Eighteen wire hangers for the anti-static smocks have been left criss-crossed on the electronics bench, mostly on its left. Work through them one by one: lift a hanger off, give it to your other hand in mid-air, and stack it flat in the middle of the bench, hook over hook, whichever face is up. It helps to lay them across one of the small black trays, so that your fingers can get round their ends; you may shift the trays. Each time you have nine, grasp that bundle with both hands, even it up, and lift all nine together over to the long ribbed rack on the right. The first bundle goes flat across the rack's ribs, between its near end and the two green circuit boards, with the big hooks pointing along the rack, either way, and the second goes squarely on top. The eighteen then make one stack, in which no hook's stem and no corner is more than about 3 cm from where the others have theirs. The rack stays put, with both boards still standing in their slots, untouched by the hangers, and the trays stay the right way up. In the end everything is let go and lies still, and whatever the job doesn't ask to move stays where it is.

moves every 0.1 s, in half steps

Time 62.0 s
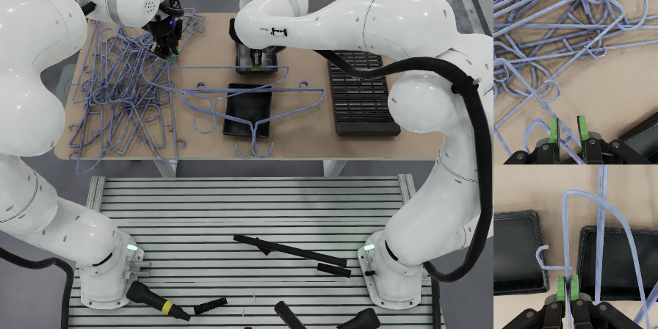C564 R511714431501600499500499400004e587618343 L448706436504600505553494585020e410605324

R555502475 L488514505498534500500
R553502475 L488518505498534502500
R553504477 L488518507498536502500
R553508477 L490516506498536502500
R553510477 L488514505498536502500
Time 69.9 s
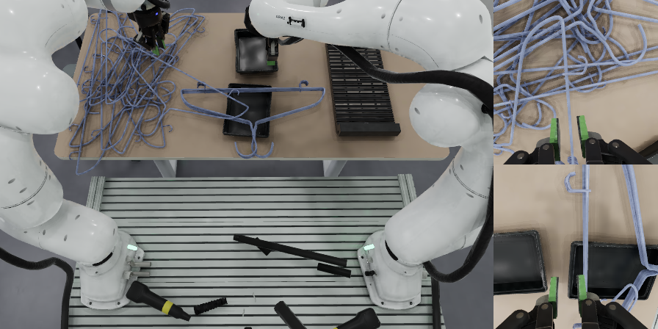C564 R522701428502600500501500400019e591611333 L436708445500600500555501583020e411609333

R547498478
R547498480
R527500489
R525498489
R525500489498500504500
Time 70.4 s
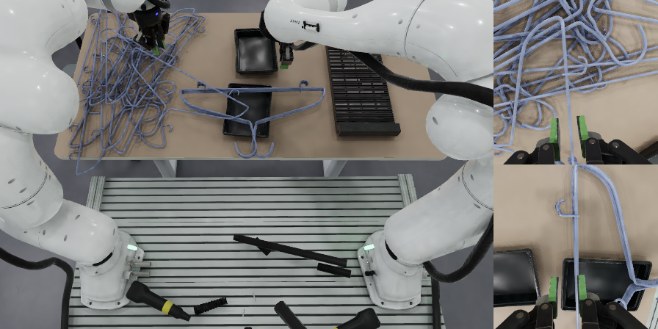C564 R531700424501600500501500400019e595607326 L436708445499600500555501583020e411609333

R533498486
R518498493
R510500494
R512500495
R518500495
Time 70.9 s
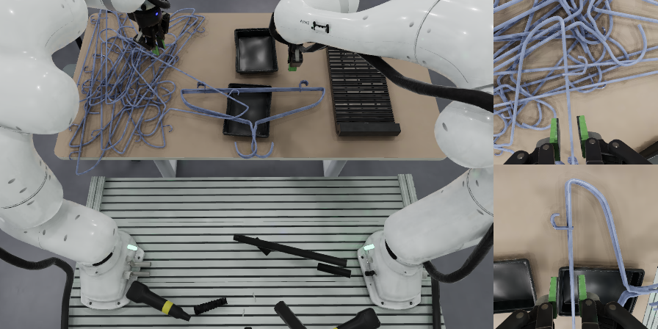C564 R536700422501600499500499400019e597606322 L436708445499600500555501583020e411609333

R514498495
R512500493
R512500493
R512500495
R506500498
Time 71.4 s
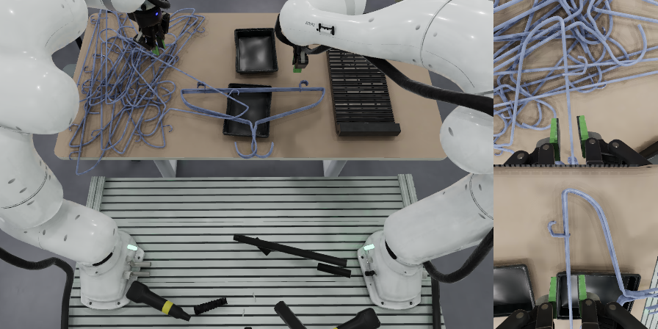C564 R539700420500600499500499400019e598605319 L436708445499600500555501583020e411609333

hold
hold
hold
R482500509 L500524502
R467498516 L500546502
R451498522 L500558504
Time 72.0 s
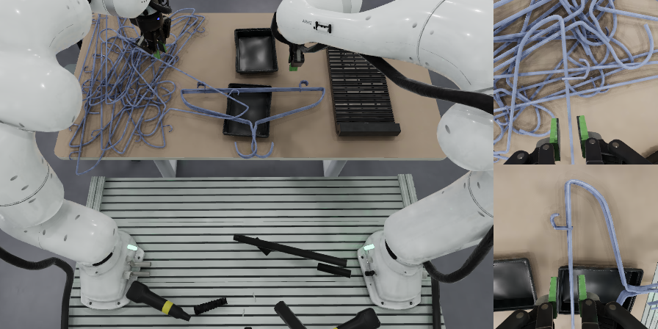C564 R535699422499600500501500400019e597606322 L435714445499600499555501583020e412610335

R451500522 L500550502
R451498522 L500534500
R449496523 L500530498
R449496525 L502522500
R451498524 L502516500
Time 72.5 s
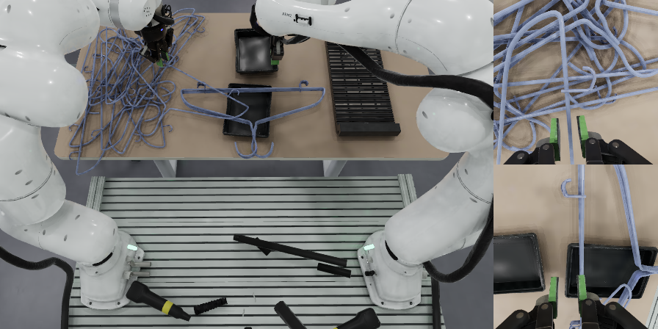C564 R522699427499600500501500400019e592610331 L435723446499600500555501583020e413611338

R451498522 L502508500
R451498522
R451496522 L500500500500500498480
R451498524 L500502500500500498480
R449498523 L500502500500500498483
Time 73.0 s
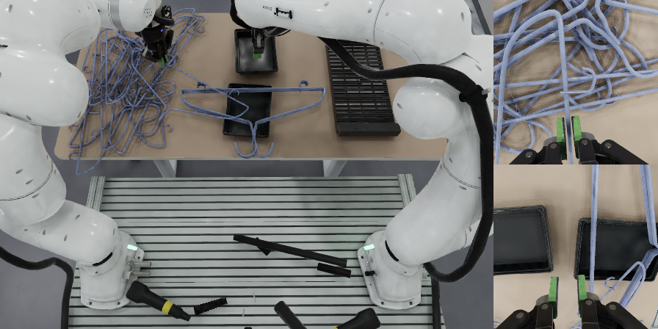C564 R509698433499600500501500400019e586616340 L435723446500600500555501583006e413611338

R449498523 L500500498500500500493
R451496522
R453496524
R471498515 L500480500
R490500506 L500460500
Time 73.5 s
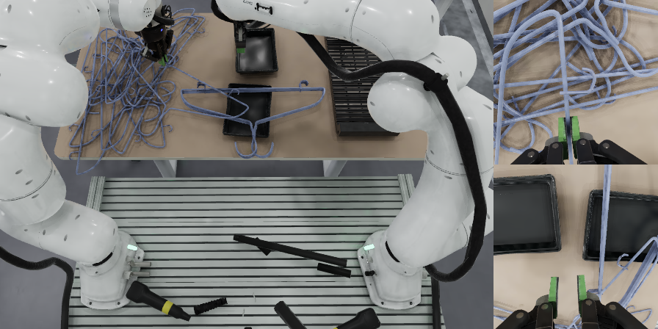C564 R499698437500600499501499400019e579624347 L436721446500600500555500583004e412611338

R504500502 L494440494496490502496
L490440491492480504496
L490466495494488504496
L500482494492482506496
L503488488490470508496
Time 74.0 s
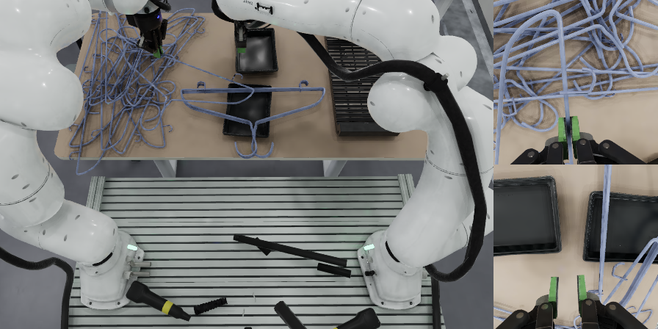C564 R499698437500600499501499400019e579624347 L435712443497600494541507591004e412610336

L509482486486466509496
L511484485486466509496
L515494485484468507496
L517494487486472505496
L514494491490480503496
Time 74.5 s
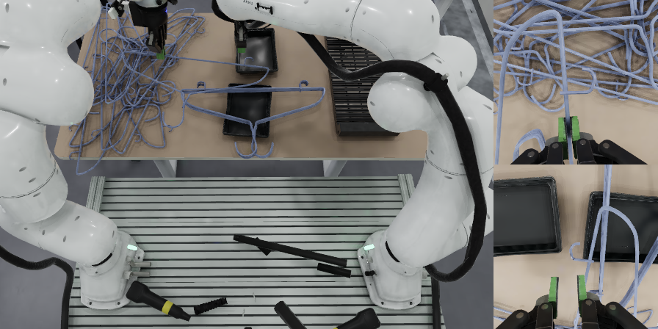C564 R499698437500600499501499400019e579624347 L438709439495598481514520597004e414612340

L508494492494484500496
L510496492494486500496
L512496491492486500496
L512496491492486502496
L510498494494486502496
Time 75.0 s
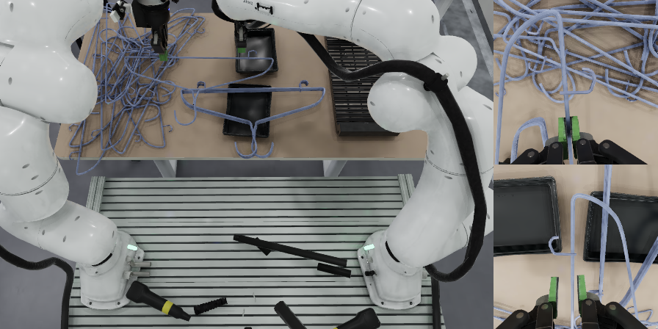C564 R499698437500600499501499400019e579624347 L441708436497597475501525597004e415613341

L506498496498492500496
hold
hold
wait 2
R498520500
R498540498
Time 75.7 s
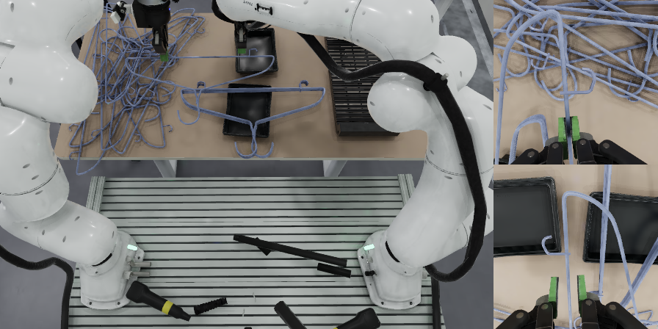C564 R499700437500600499501499400019e579624348 L441708436497597474498526597004e415613341

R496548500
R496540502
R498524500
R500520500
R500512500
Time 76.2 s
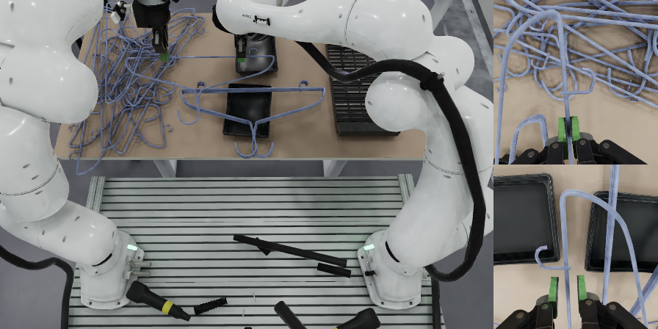C564 R499708437500600499501499400019e579625348 L441708436497597474498526597004e415613341

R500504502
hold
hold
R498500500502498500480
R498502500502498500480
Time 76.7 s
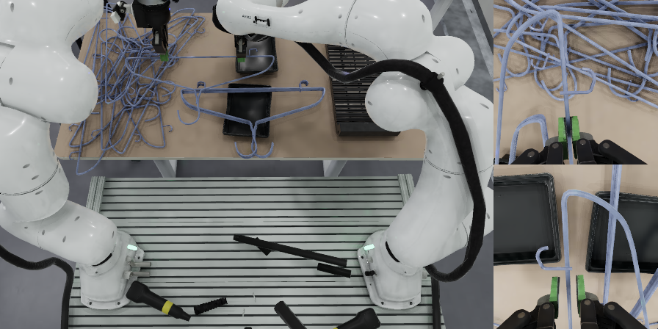C564 R499708437500600500501500400013e579625348 L441708436497597474498526597004e415613341

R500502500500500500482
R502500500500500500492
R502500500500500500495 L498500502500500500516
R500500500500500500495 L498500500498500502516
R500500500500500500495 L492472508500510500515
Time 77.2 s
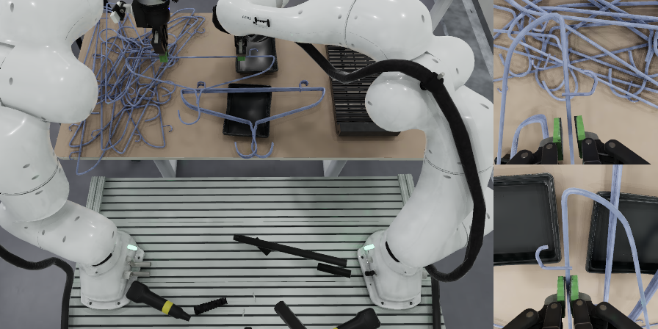C564 R499709437500600500501500400004e579625348 L441707436497597474500526597017e415613341

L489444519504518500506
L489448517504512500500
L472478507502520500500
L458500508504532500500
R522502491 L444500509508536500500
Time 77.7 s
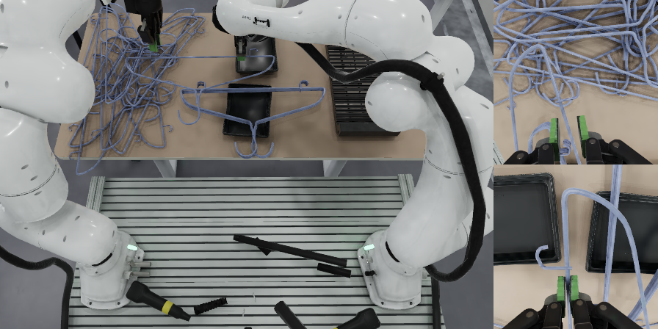C564 R499709437500600500501500400004e580624347 L434699440493597479521522595020e414612340

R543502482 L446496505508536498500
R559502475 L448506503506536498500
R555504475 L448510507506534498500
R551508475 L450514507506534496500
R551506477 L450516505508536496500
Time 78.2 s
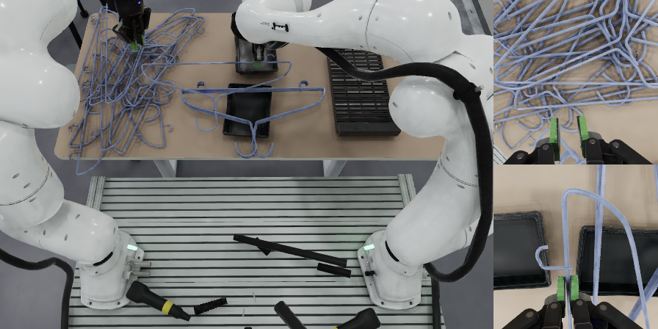C564 R513709431500600500501500400004e586616340 L421701442490599487552516584020e410609335

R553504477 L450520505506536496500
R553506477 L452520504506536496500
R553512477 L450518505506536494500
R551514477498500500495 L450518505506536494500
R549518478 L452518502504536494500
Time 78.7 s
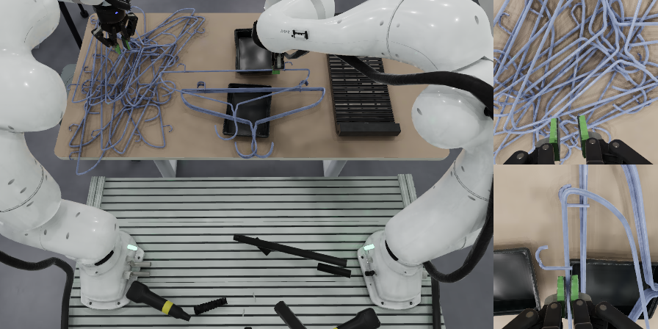C564 R526711426501600499501499400004e592610332 L408705443492600494578510562020e406607331

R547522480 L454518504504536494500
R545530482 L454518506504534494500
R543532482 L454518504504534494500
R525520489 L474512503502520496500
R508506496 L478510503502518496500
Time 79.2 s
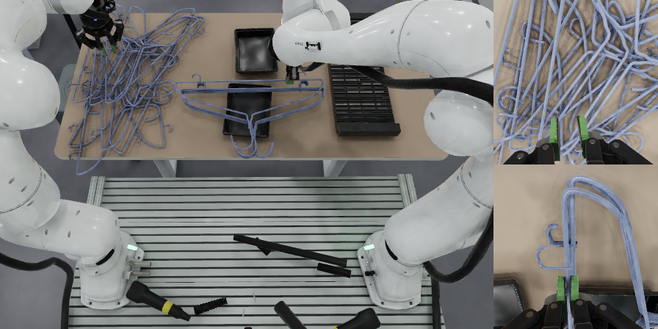C564 R536718422501600499501499400004e595608327 L397709444495600498592505539020e404607331

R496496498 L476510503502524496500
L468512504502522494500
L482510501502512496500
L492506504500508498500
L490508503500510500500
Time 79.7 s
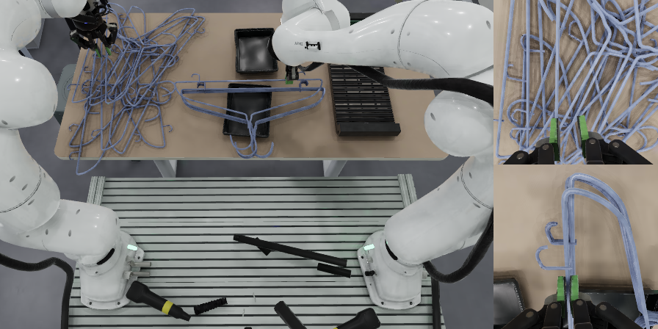C564 R535717422500600499501499400004e595608327 L392711445498600499597502526020e402607331

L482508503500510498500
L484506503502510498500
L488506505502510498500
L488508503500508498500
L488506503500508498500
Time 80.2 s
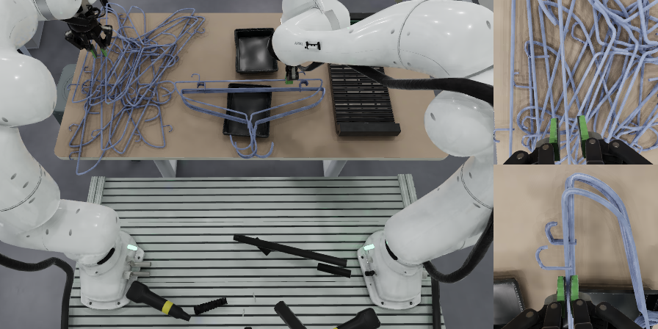C564 R535717422500600499501499400004e595608327 L388713445499600500598501517020e402608332

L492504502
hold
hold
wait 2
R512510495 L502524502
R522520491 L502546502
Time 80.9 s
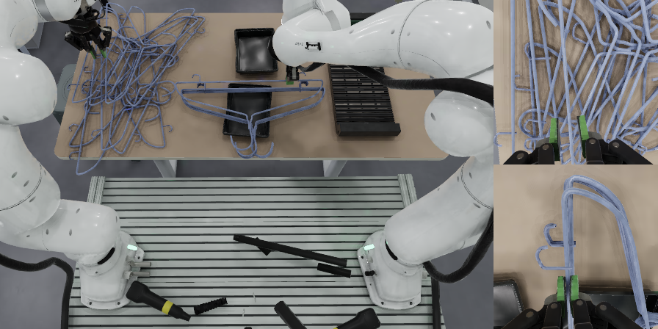C564 R537718421501600499501499400004e595608327 L388715445500600500599500516020e402608333

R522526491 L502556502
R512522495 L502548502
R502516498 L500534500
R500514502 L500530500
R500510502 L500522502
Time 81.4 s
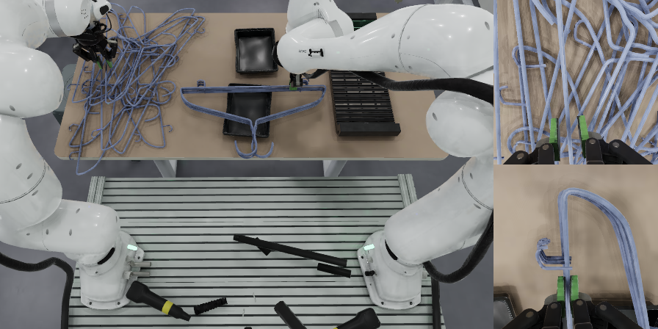C564 R539723420501600499501499400004e596608327 L388726445500600500599500516020e402610337

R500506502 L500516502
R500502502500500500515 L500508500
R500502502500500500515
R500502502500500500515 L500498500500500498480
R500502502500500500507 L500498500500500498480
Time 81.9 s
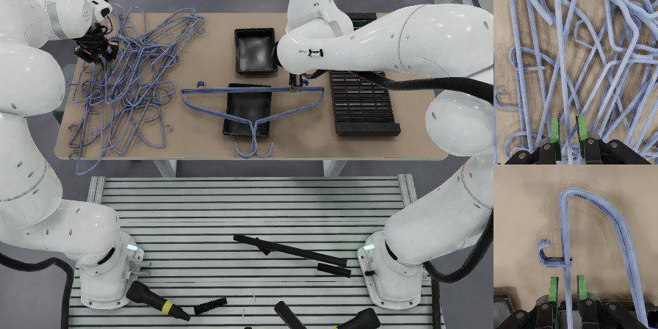C564 R539723420501600499500499400019e596608327 L388728445500600500599500516013e402610338

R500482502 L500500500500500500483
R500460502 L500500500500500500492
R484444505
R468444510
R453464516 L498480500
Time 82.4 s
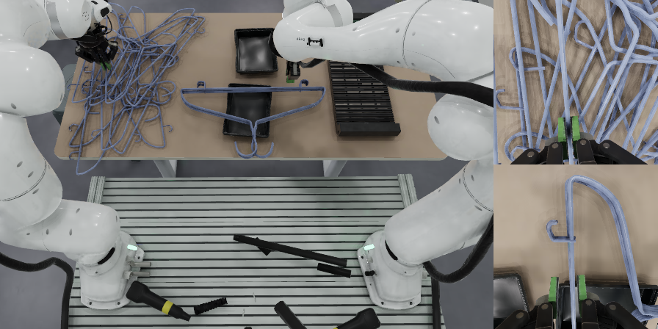C564 R534712422500600499501499400019e595608326 L388727446500600500599500516005e402610337

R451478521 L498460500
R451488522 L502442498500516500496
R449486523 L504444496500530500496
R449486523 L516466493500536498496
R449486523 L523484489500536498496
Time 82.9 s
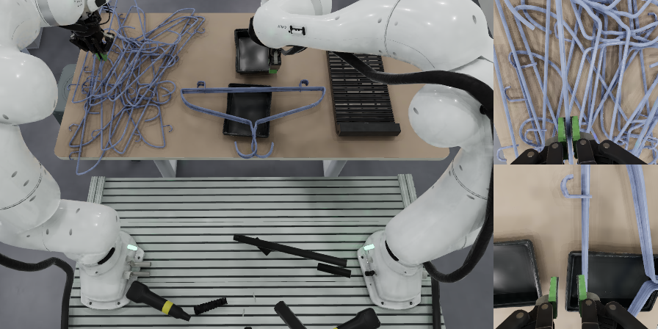C564 R521709428500600499501499400019e590612334 L390716445501600500600499494005e402608333

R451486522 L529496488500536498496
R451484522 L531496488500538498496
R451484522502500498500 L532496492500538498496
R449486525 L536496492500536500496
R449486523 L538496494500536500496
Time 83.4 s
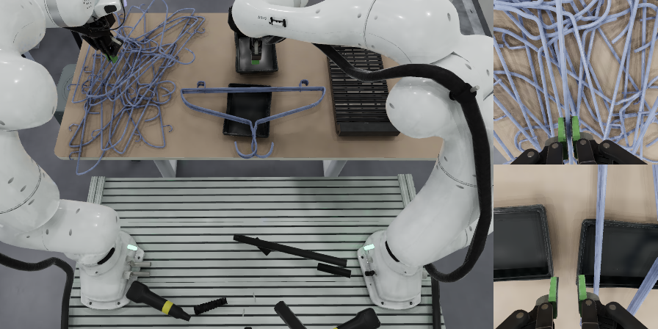C564 R508705433500600500501500400019e584618342 L399715443502600499592498460005e403607330

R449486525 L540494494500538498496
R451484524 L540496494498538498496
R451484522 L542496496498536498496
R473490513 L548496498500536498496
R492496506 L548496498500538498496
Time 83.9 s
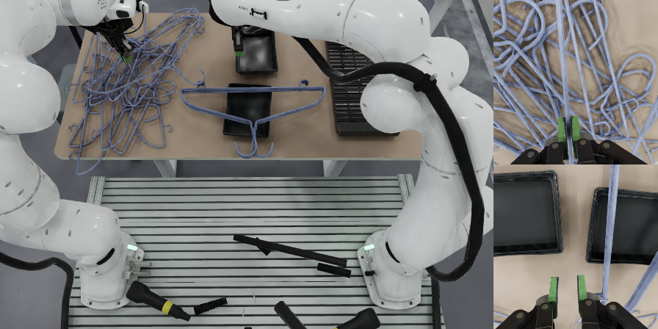C564 R497702438501600500501500400019e577626348 L411715442503600497572496431005e405607330

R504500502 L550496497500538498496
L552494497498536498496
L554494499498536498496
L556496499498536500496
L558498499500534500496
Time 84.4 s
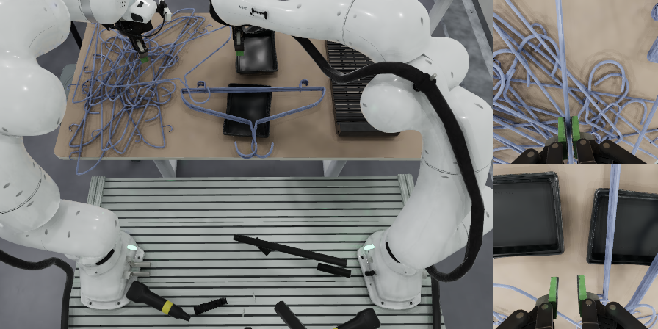C564 R498702438501600500501500400019e577626349 L425713441502600496545495411005e407607330

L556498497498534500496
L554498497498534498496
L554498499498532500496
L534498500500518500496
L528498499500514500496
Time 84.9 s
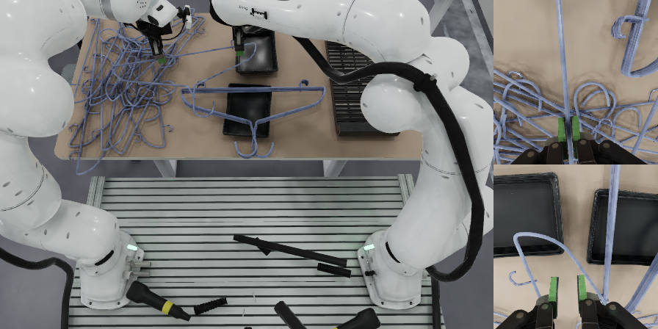C564 R498702438501600500501500400019e577626348 L438713440501600494521494402005e410608332

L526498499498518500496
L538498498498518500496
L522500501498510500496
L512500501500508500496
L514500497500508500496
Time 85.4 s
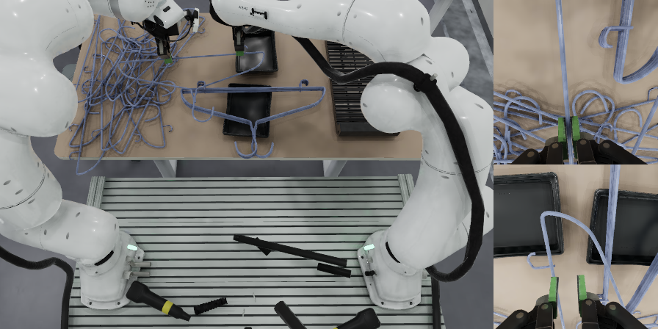C564 R498702438501600500501500400019e577626348 L444713439501600493509493401005e411608333

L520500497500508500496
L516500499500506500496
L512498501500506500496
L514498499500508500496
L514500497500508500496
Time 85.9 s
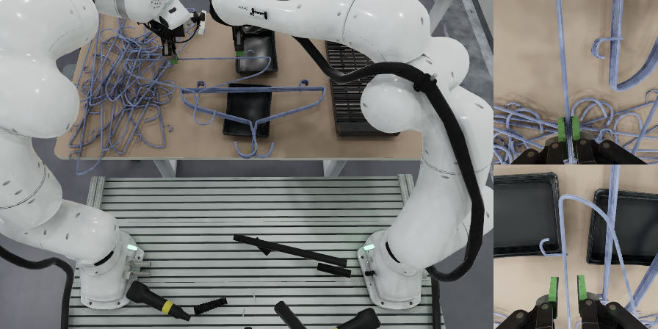C564 R498702438501600500501500400019e577626348 L448712438500600494502494400005e412608333

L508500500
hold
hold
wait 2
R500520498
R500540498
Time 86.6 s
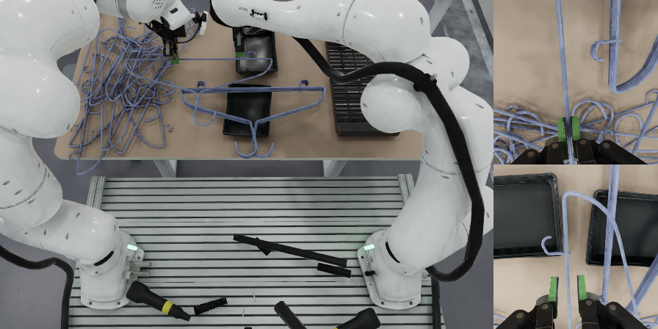C564 R498704438501600499501499400019e577626348 L449712438500600494501494400005e412609333

R500546500
R500536502
R500522502
R498520502
R498512504
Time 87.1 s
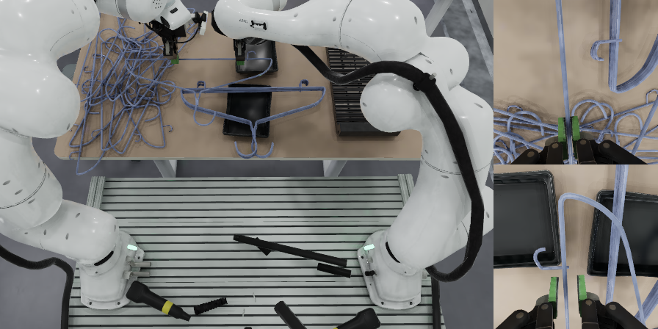C564 R498712437501600499501499400019e577626349 L448712438500600494501494400005e412609333

R498506504
hold
hold
R498500502500500502480
R498500502500500502480
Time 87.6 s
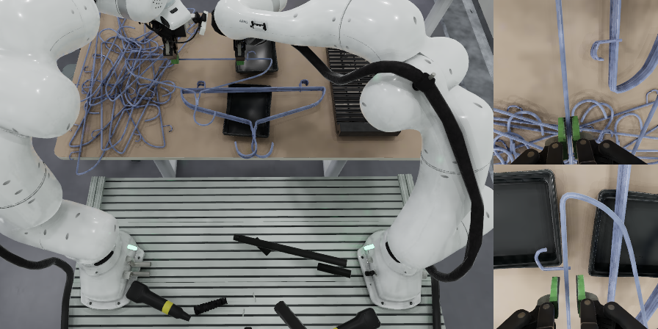C564 R498712438501600500501500400012e577626349 L448712438500600494501494400005e412609333

R498502500500500502482
R500502500500498500492
R500500500500498500495 L500500500500500500516
L500500500500500500516
L500470508500492500515
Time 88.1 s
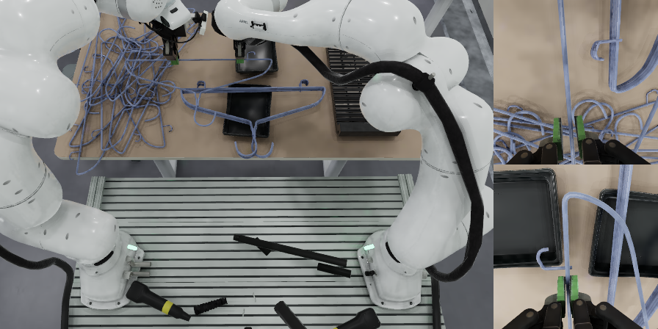C564 R498712438500600500502500400004e577626349 L448712439500600494502494400018e412609333

L499442514500484500506
L499444512500488500500
L495476522500480500500
L494502540502468500500
R521500489 L493504558502466500500
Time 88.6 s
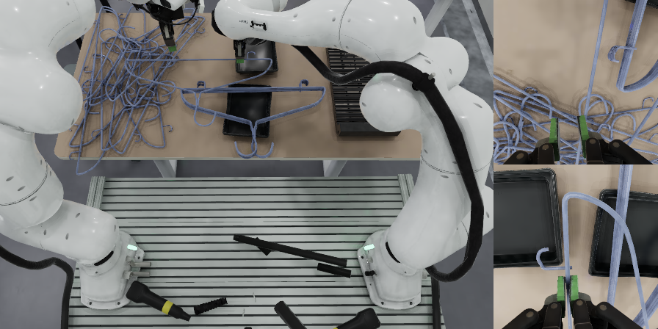C564 R498712438500600500501500400004e578625348 L447704446501600495523495403021e412610336

R543502480 L493504556502466500500
R559502475 L493514550500466500500
R555502477 L492522548502466500500
R551504477 L494526548502464502500
R551504475 L495524550502464502500
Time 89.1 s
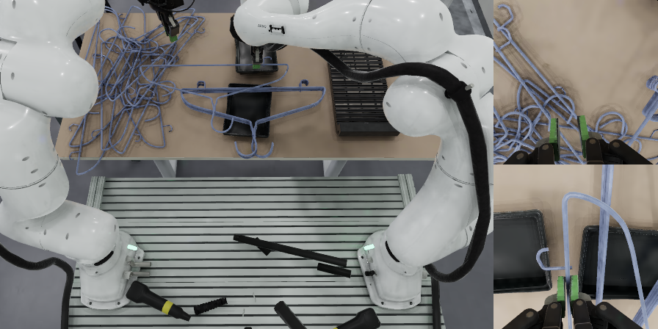C564 R512713432501600499501499400004e585617341 L445708459502600498554497416021e414616346

R553502475 L493524550502466502500
R553502475 L493524550502466500500
R553506477500500500496 L492524548502466500500
R553508477 L494524548500466502500
R529506487 L497514528500480502500
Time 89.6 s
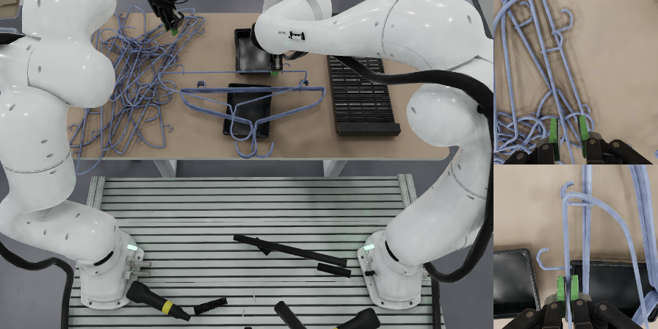C564 R525713427501600499501499400004e591611333 L442715471500600499576499435021e417624356

R525504487 L499512524500484500500
R525506487 L495510526500480500500
R533508486 L494516532500480500500
R520504491 L499512520500490500500
R512504493 L500500504
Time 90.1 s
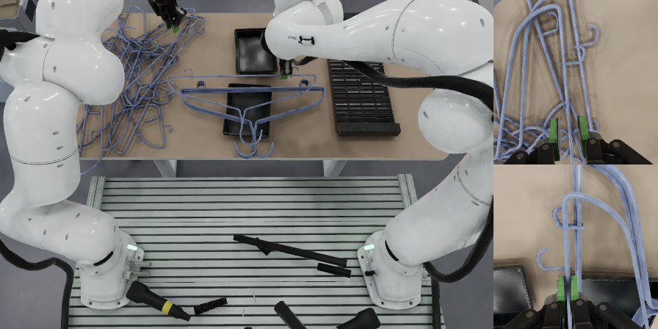C564 R531714424501600499501499400004e594609329 L442717477500600500584500446021e418629361

R514506493 L500496498
R518506493
R514506493
R512504493
R512504493500500498496
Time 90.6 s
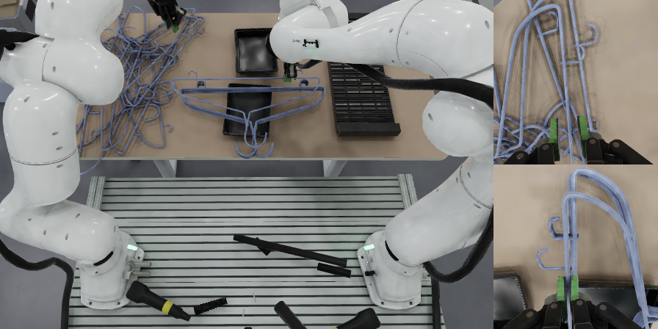C564 R534716422501600499501499400004e595608327 L442717477500600500584500446021e418629360

R514504495
R508502498
R506502498
hold
hold
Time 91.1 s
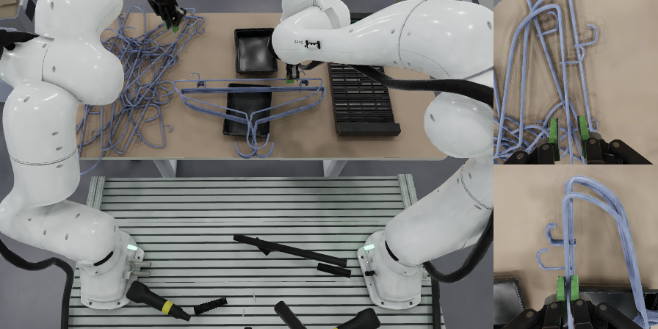C564 R536716422502600499501499400004e595608327 L442717477500600500584500446021e418629360

hold
hold
R512510495 L500522498
R524520491 L500544498
R522526491 L500558500
R512522495 L502554504
